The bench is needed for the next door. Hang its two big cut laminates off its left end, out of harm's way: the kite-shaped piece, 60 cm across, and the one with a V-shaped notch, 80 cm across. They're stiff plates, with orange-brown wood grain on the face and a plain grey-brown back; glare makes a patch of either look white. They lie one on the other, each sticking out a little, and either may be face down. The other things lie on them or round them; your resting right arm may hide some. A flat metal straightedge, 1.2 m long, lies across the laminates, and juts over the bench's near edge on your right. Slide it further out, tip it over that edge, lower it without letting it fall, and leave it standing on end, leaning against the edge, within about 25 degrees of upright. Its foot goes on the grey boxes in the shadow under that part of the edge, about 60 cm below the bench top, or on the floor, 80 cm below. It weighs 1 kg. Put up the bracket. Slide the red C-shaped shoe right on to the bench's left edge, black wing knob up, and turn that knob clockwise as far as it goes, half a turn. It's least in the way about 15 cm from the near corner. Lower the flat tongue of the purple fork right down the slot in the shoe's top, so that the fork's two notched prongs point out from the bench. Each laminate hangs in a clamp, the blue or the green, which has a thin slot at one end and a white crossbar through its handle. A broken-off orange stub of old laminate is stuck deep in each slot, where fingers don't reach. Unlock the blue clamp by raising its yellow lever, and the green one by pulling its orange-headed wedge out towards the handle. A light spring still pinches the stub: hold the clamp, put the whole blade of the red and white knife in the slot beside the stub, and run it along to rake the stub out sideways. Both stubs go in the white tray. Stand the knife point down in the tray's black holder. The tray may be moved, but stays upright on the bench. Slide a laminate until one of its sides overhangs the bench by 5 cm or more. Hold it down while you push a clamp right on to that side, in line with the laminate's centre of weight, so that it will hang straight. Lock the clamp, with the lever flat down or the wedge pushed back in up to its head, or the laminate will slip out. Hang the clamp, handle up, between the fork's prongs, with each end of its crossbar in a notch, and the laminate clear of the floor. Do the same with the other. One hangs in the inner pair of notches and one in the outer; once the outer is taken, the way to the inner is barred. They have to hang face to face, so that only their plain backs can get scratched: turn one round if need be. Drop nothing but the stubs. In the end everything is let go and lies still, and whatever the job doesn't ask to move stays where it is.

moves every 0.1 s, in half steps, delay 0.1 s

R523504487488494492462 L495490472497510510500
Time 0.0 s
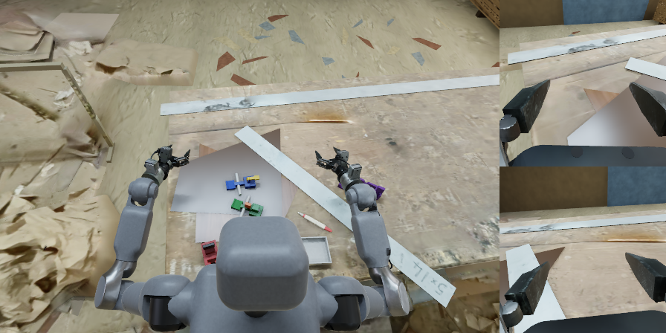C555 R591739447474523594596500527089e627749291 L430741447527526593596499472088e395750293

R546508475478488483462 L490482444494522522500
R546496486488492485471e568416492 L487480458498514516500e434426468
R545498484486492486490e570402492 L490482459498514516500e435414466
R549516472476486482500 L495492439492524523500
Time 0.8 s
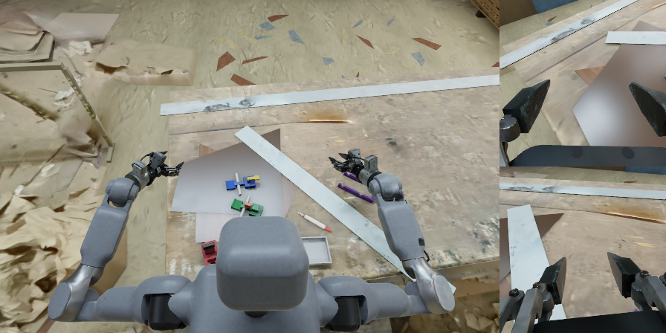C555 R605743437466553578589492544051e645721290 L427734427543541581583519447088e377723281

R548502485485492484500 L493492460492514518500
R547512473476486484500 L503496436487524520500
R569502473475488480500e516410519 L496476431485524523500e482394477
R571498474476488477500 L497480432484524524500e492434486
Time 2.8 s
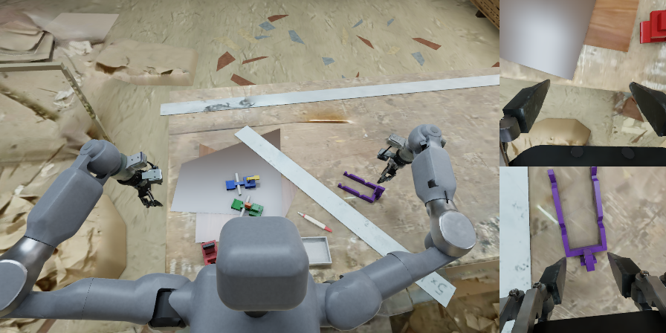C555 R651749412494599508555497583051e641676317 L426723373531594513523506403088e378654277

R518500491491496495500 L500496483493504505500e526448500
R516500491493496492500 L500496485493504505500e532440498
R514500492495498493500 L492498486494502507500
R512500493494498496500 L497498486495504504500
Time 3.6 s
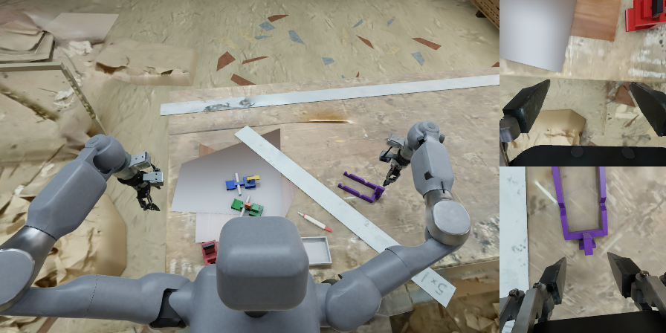C555 R656750409499600500551500586051e638670321 L426721368527596505519500402088e386640277

hold
hold
R501528502500500500485
R503554503500500500485
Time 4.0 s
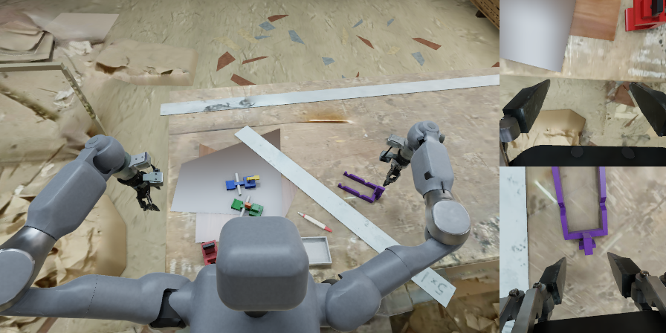C555 R656751410499600501551499586047e638671321 L426721368527596505519500402088e386640277

R505558496498500501489
R503550497
R502542499e498498505
R501536497e496494506
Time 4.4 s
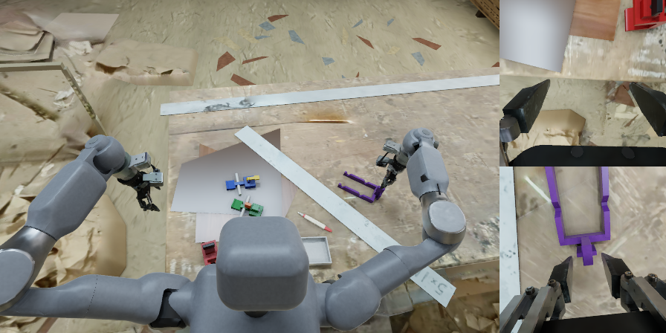C555 R656762410498600501551500586036e638673322 L426721368527596505519500402088e386640277

R507524495
R502518499
R499518498
R501518497
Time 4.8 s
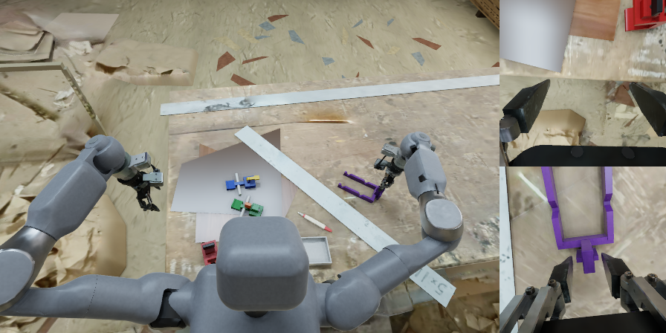C555 R657766410499600500551500586036e637673323 L426721368527596505519500402088e386640277

R499518498
R499518498e495492504
R499518498e493490505
R506510498
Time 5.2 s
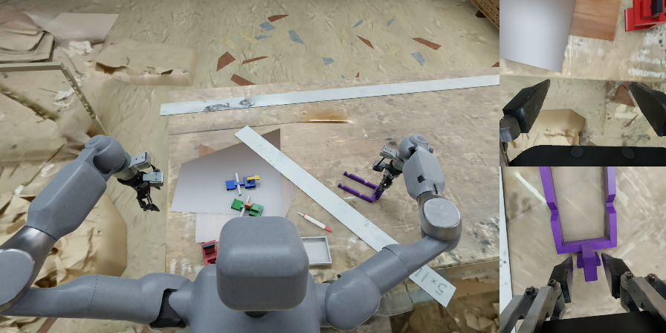C555 R656769410499600500552500586036e637673324 L426721368527596505519500402088e386640277

R502504499
hold
hold
hold
R500502500500500500464
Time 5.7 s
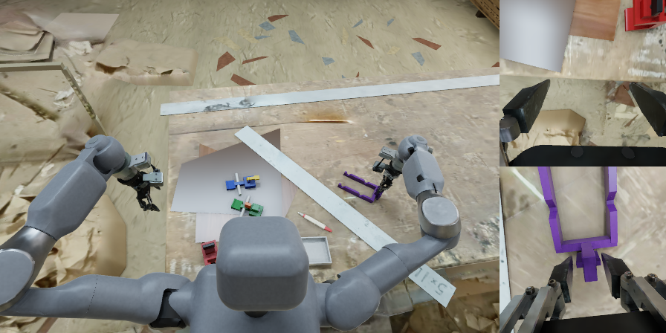C555 R657769410499600500551500586036e637673324 L426721368527596505519500402088e386640277

R500502500500500500464
R500500500500500500475
R500500500500500500487
R500500500500500500487
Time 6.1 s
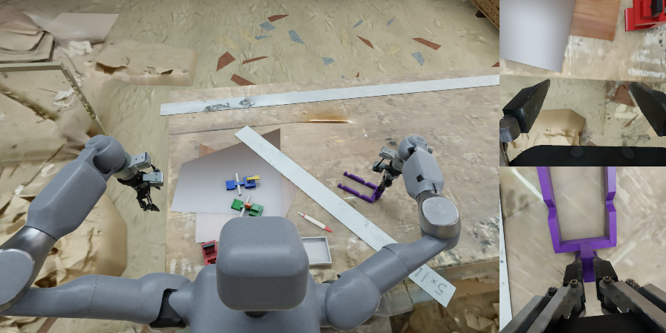C555 R657769410499600500551500586014e637671324 L426721368527596505519500402088e386640277

R500500500500500500487
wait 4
R500454500
R499408498
R491388506504496500490
R484394504504494500490
R462422491502486499490
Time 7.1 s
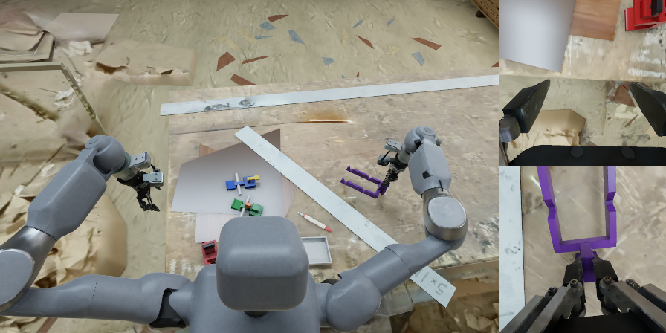C555 R655752409499600500550501587014e637666321 L426721368527596505519500402088e386640277

R446444483502478499490
R429472474501474502490e505464464
R429488474501472502490e502464467
R441494472499474498490
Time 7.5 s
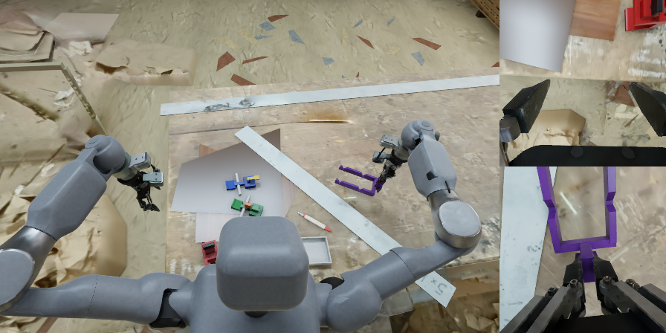C555 R643745405499600500534500594014e638661315 L426721368527596505519500402088e386640277

R437494476500474500490
R432496475500474500490
R435496476500474500490e498476479
R434496475502474499490e494470481
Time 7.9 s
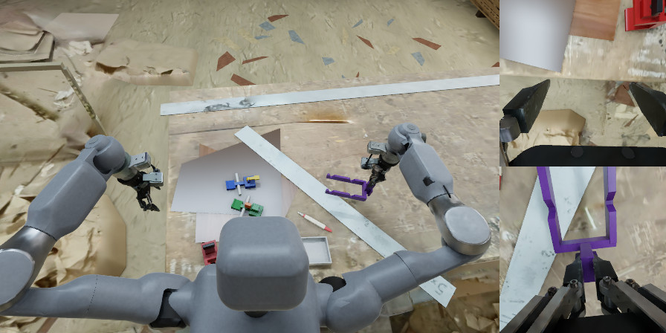C555 R630745400498600500516501599014e639658311 L426721368527596505519500402088e386640277

R435496472501474497490
R436496474500474500490
R435496476500474500490
R432496475500472500490e487470490
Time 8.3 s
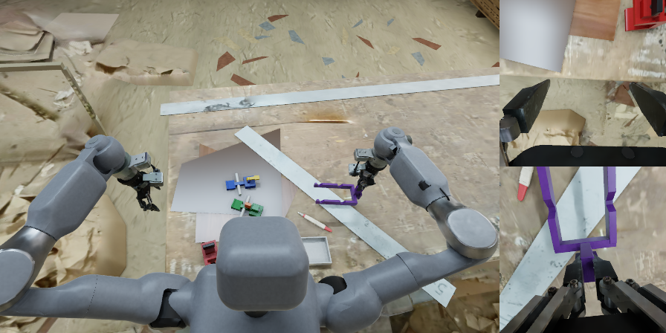C555 R618745394499600499499501600014e638653308 L426721368527596505519500402088e386640277

R433496477501472502490e484462491
R440496472501474497490
R435496472501474497490
R434496475500474500490
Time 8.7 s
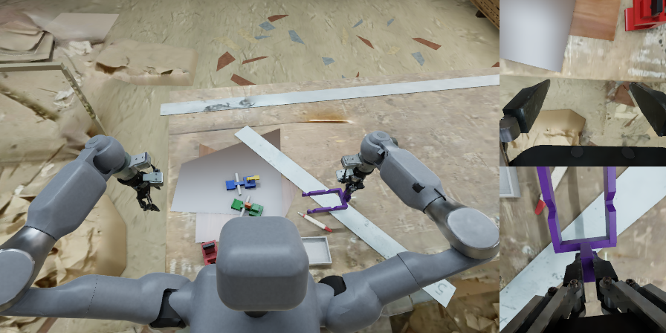C555 R604745389499600499480501598014e635648307 L426721368527596505519500402088e386640277

R435496478500474500490e479468502
R432496475500474500490e475462501
R440496472501474497490
R438496473502474499490
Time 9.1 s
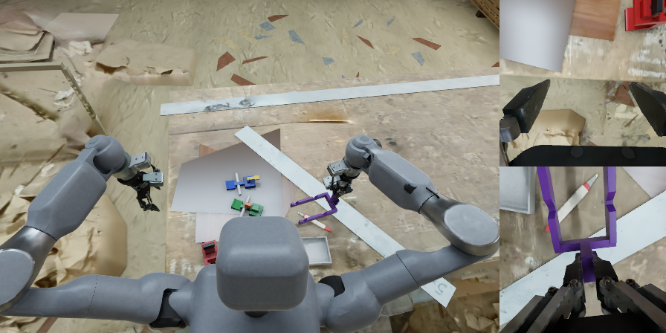C555 R591745384499600499463501593014e632644308 L426721368527596505519500402088e386640277

R432496475500472500490
R435496476500474500490e471468509
R435498476500474500490e470466510
R436498474501472497490
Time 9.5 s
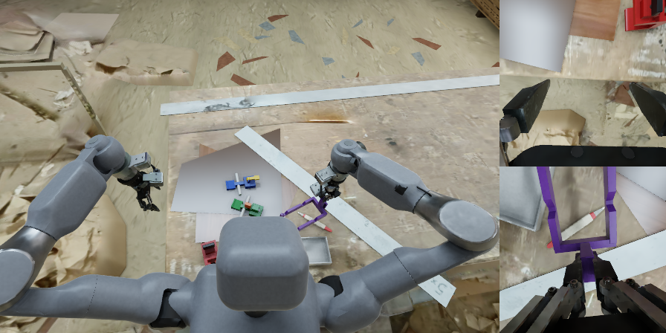C555 R578744379499600499446500584014e628640310 L426721368527596505519500402088e386640277

R437498476502474499490
R435498472500474500490
R432498471500474500490
R434498475500474500490
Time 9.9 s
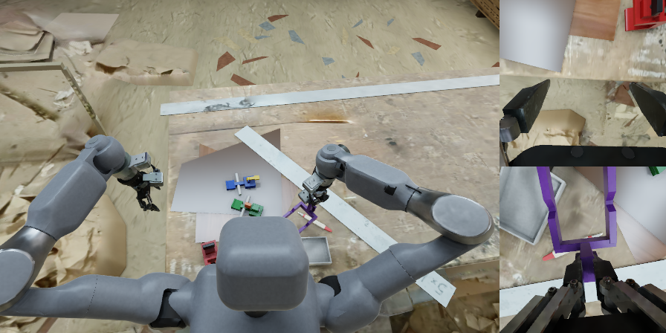C555 R565744374499600500432500573014e623635313 L426721368527596505519500402088e386640277

R434498475500474500490
R431498474500472500490e463476521
R436500474500474500490
R438500475499474498490
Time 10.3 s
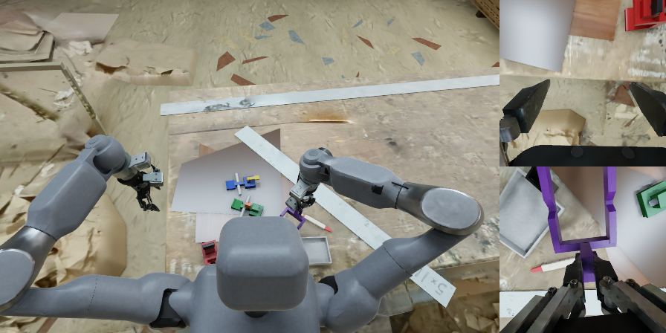C555 R552744369499600499420500560014e617632317 L426721368527596505519500402088e386640277

R433500473500472500490
R434498475500474500490
R436498474500474500490
R431498474500472500490
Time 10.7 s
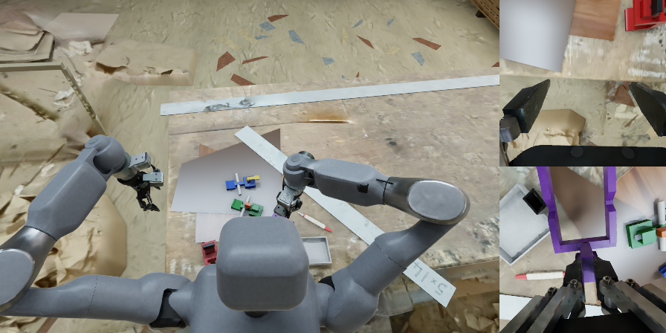C555 R539744365499600499410500544014e609629322 L426721368527596505519500402088e386640277

R436500474500474500490
R436504474502474499490e465502536
R433508473500472500490e462506539
R445508475500478500490
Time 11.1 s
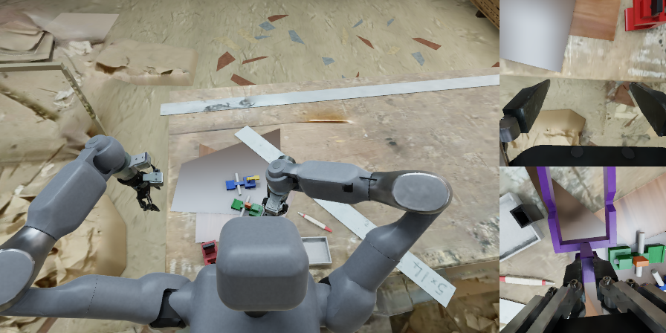C555 R526745359500600499403500526014e601628328 L426721368527596505519500402088e386640277

R460530486500484500490
R468554491502488499490
R482548488499492498490
R496548491e490526534
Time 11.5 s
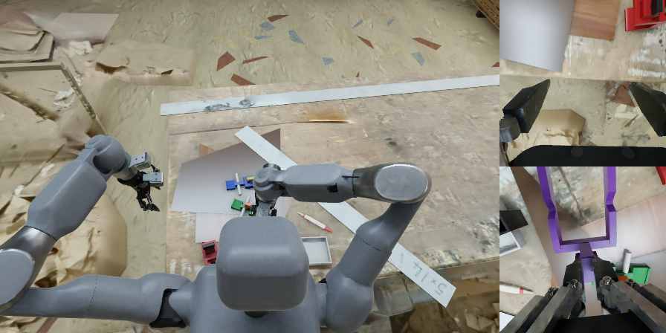C555 R520752357500600499401500517014e595630335 L426721368527596505519500402088e386640277

R500550500e496530534
R500550494
R500540496
R503532497
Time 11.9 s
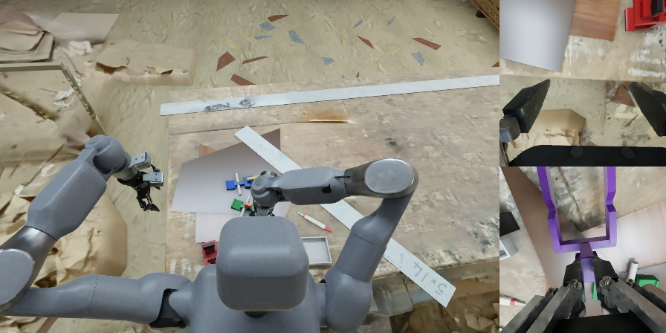C555 R519761357500600499401500517014e593634340 L426721368527596505519500402088e386640277

R504526499
R502520499
R500516500
R500516500
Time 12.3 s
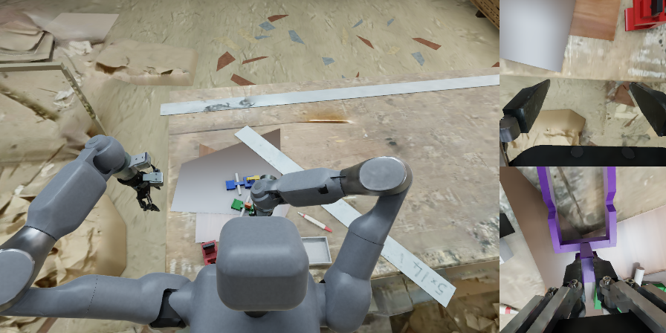C555 R519766357500600499401500517014e592636343 L426721368527596505519500402088e386640277

R503516501e504516511
R503514501e505518513
R500512500
R500506500500500500527
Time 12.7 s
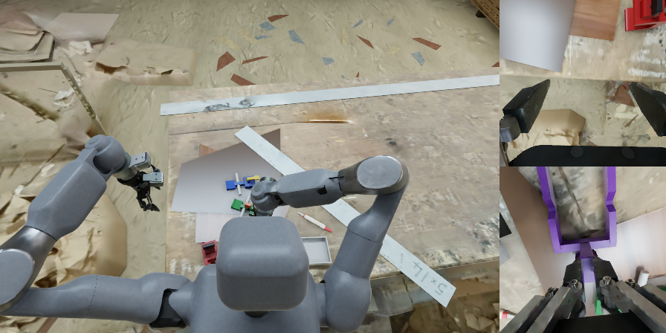C555 R520768357500600499401500517014e591638344 L426721368527596505519500402088e386640277

R500504500500500500527
R503502501500500500523
R501500502500500500508
hold
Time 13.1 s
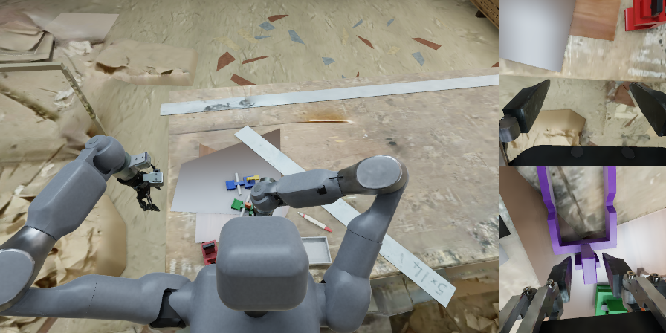C555 R519769356500600499401500517040e592639344 L426721368527596505519500402088e386640277

hold
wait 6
R503470501 L512508491500510500500
R503440501 L523516482501520502500
R498426505503502503500 L530518477501524502500e514482503
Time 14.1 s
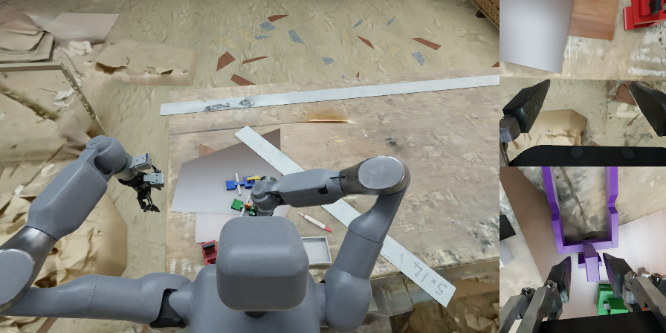C555 R520764356501600497401501517040e595638342 L428723366526596504512501401088e387639277

R513444501501510513520 L535522473501530502500e519476503
R530460494497516519520e601520451 L536526466499534503500
R547482488493522524514e626544443 L541530462499534503500
R552494484492524529500 L544528463501536502500
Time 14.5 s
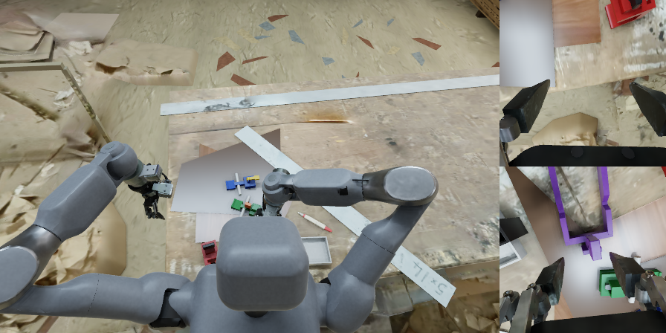C555 R525755356489599496404490526059e611640331 L435728360525597499489501401088e389637278

R555500482492524529500 L544528465501536502500e516478509
R555498482492524529500 L544528465501536502500e523470510
R554498483490526530500 L541528462500536504500
R554498485490526530500 L541528462501536504500
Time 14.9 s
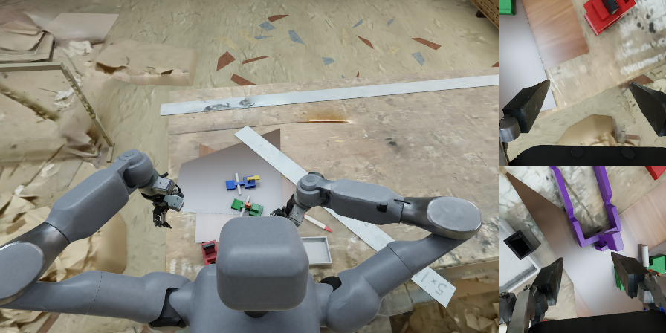C555 R536755352468594494414473543059e635656313 L444733354522597494463502407088e391634280

R554500485492526529500 L542528464501536502500
R552498486492526529500e571650371 L544528463501536502500e517482521
R551496486492528529500 L542528464501536502500e522478523
R550496491492530529500 L541528462500536504500
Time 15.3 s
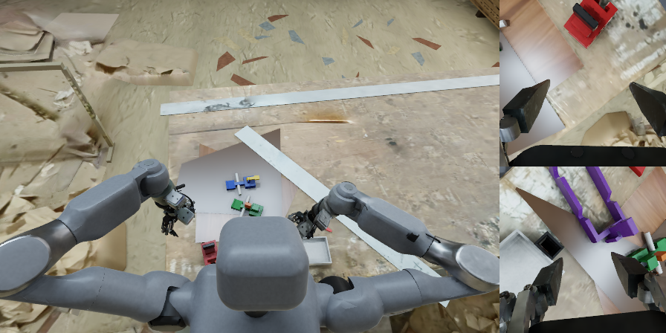C555 R548755349450586496429462560059e648682288 L452739347518598490441503420088e393632284

R550496491494530528500 L542528464500536504500
R551496493496530527500 L542526464501538502500
R552492495496532527500 L541526462501536502500
R555494493495532526500e459564387 L541528462499536503500
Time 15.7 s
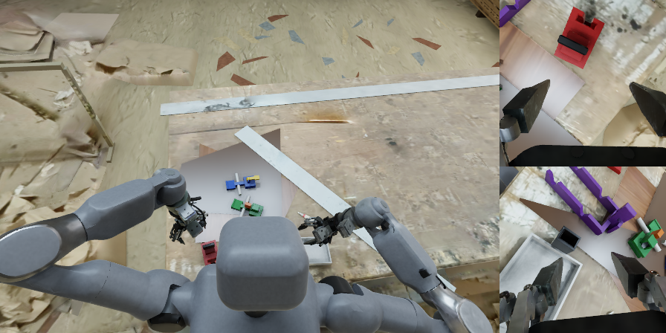C555 R559755346435576503451454574059e647710263 L460744340513598487422502437088e397629291

R557496492496534523500e461524391 L543528461499538503500
R565502489494534517500 L542528464501538502500
R558500488493532516500 L538524466501534502500
R548498492497528514500e469486426 L531520470501528502500
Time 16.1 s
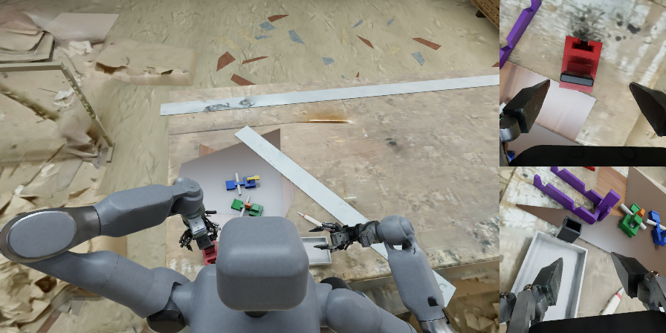C555 R570754344427566516475452584059e639718244 L469749333508599485409501459088e402626299

R539498495498524512500e482462438 L525518477501522502500
R527506492495512504500 L516510485499512503500
R519504494497510503500 L506504493
R518498497498512505500e496464474
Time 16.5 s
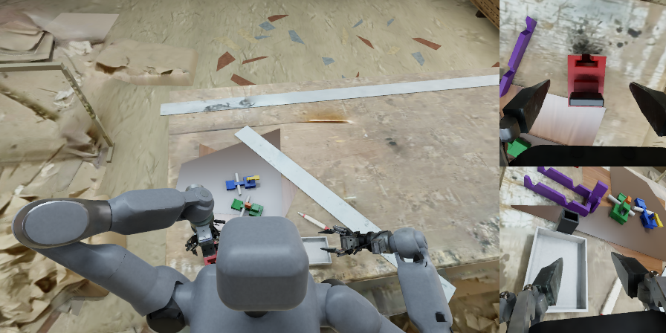C555 R576754343426562524487452587059e635714234 L472752330505599484405500469088e406625303

R520498496498512505500e498452473
R519504493497508503500
R516502496497508503500
R516500498497510503500e495470483
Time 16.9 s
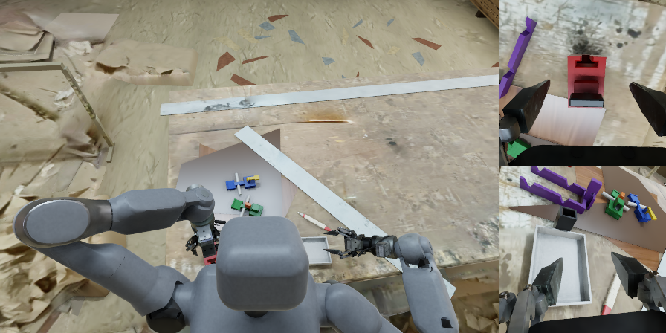C555 R579754342425560528495452588059e634709230 L472752330505599484405500469088e406624304

R516498498500510504500e497462482
R513502495499506503500
R506502498
hold
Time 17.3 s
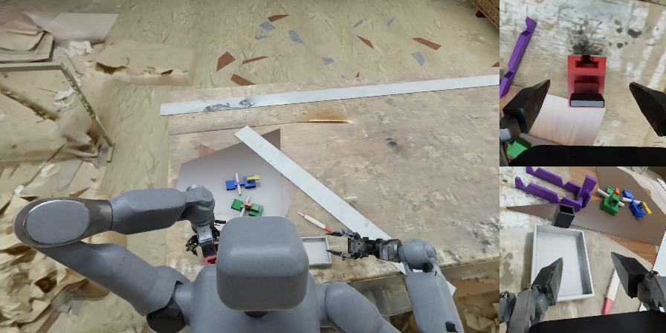C555 R581754342425559531500453588059e632705226 L472752330505599484405500469088e406624304

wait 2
R525498497498514505500
R548498492496528512500
R566502487494536513500
R566502487494538513500e454466445
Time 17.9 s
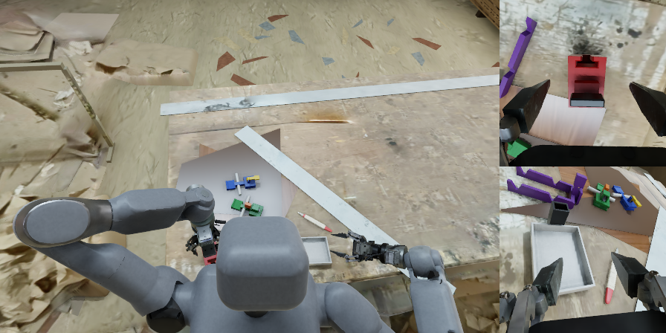C555 R589753341427555541517455588059e627704220 L472752330505599484405500469088e406624304

R566500487494538511500e456458449
R565506480492536507500
R564502483494538507500
R563500486494538507500
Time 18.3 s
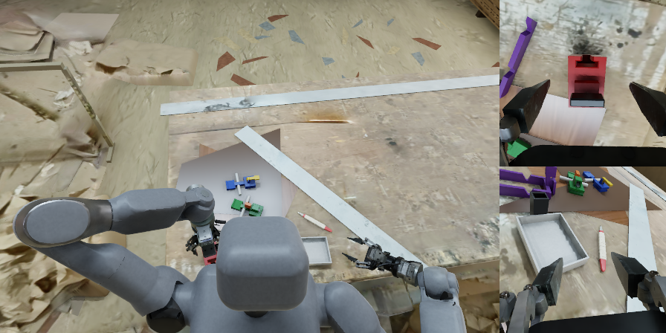C555 R601753338437552558543461581059e617700211 L472752330505599484405500469088e406624304

R563500486495538504500e451476464
R565500485494538502500e452474465
R562502482493538503500
R561500485494538502500
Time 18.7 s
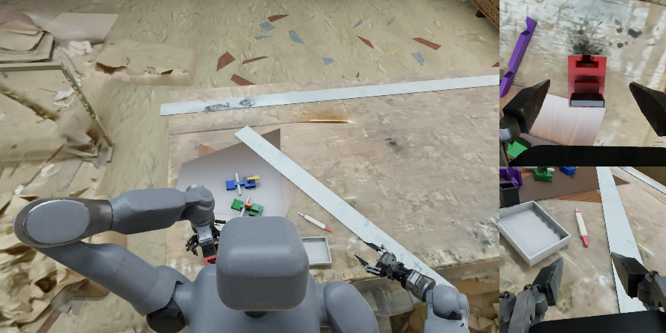C555 R615753336454553571565465568059e607697204 L472752330505599484405500469088e406624304

R561500485494536500500
R561500485494536500500
R561500485496536500500
R560500483495536498500e461474483
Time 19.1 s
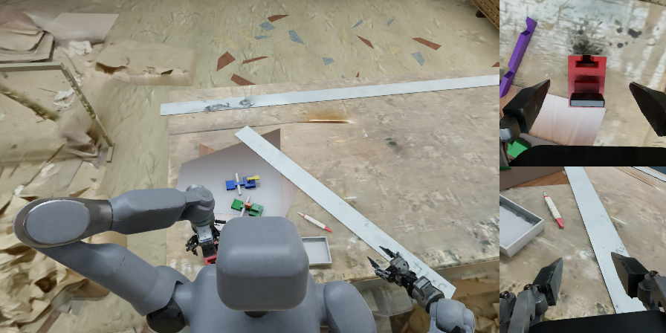C555 R628754333474555579581468549059e598694199 L472752330505599484405500469088e406624304

R560498483494536496500e466468485
R558500483492536497500
R556500484493536494500
R557500486493534492500
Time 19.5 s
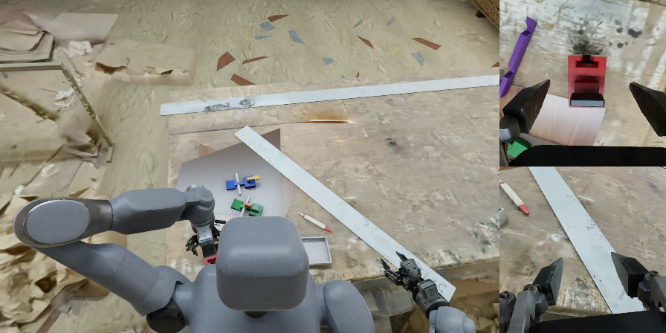C555 R641754330498559580590467527059e592690196 L472752330505599484405500469088e406624304

R556500484493534492500
R557498486492534490500e490478497
R557498486491534488500e497476499
R554500485491532488500
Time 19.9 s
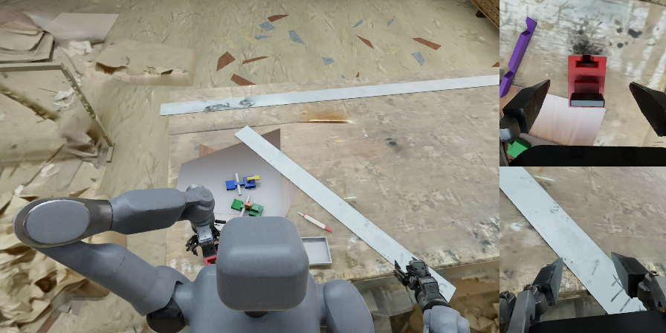C555 R655754326523563574592461505059e589689195 L472752330505599484405500469088e406624304

R553500487491532488500
R555498491491532488500
R546496497494528490500e535482512
R538496498496522491500e538468515
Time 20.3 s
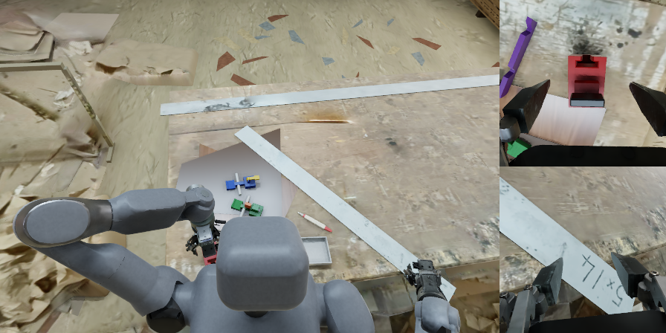C555 R668753323546564562587453484059e592688196 L472752330505599484405500469088e406624304

R529506493493518494500
R514506497495510498500
R510500503497506497500e525464514
R517500500499510496500e528450517
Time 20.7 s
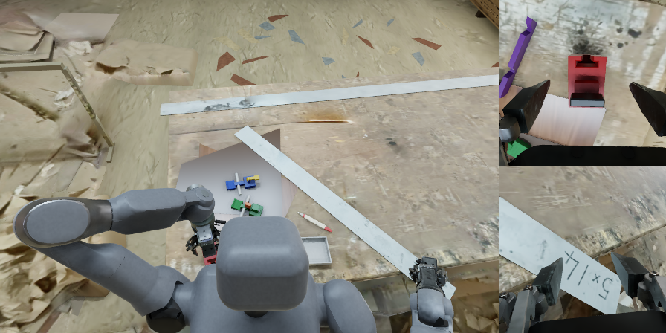C555 R673753322554564555583450477059e598684199 L472752330505599484405500469088e406624304

R514502497496508495500
R510504498495506498500
R510504498497508499500e524466518
R513498501499508498500e528454521
